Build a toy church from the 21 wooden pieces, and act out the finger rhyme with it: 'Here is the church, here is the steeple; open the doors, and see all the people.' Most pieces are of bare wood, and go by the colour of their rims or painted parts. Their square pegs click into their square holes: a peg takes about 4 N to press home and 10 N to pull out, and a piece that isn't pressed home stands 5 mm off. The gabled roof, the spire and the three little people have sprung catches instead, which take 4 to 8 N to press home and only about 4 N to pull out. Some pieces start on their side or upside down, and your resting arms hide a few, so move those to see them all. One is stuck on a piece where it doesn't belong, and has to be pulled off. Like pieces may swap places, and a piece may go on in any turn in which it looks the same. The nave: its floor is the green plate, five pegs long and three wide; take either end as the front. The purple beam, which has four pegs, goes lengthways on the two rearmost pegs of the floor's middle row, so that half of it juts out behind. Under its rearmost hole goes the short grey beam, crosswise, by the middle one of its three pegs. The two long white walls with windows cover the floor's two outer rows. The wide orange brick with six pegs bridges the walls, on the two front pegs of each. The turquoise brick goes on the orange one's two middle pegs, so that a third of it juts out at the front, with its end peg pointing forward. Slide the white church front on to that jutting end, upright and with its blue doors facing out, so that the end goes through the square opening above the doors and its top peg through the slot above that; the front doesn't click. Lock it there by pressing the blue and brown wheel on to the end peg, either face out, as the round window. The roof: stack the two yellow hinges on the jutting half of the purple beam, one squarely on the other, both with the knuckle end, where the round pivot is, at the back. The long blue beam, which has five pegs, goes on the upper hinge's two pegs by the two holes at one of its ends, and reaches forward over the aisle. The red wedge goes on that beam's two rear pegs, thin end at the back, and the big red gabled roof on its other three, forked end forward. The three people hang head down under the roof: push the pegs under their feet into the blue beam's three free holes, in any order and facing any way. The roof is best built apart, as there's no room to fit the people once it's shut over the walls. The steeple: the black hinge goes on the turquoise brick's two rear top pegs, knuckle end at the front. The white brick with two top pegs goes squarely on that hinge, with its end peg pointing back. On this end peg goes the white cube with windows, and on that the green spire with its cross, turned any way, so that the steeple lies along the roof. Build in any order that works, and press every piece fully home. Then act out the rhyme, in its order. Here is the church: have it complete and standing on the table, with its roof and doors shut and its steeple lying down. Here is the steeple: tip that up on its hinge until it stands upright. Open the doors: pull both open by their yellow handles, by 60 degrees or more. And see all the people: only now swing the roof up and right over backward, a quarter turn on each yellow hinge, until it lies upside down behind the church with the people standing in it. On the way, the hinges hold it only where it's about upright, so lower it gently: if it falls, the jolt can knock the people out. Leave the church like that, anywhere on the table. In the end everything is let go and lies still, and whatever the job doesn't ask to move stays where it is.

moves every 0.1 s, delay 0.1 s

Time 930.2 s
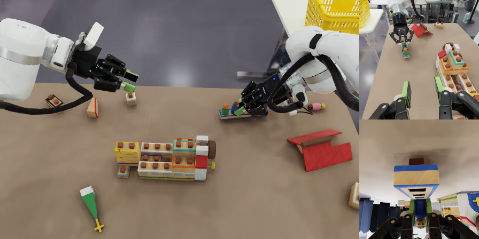C551 R547684411423563490512499401022e602584312 L471644401591540490496485401044e396568299

hold
hold
R500500500500500500514
R500499500500500500512
R500499500500500500512
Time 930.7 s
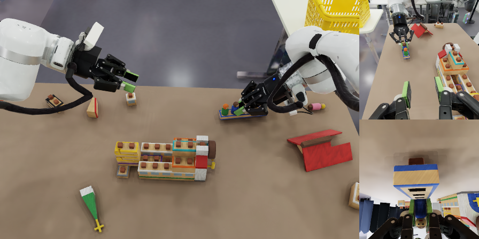C551 R547684411423563490512499401022e602584312 L471644401591540490496485401044e396568299

R500498500500500500507
R502496501
R505495501
R511490502
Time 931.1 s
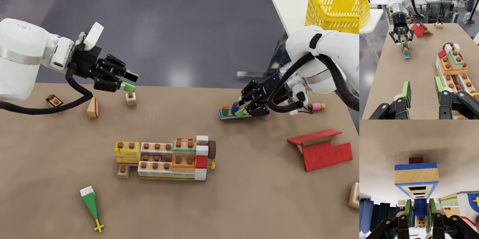C551 R548683411424564490512499401034e603584311 L471644401591540490496485401044e396568299

R516485503
R521483504
R523486503
R525492504500500498500
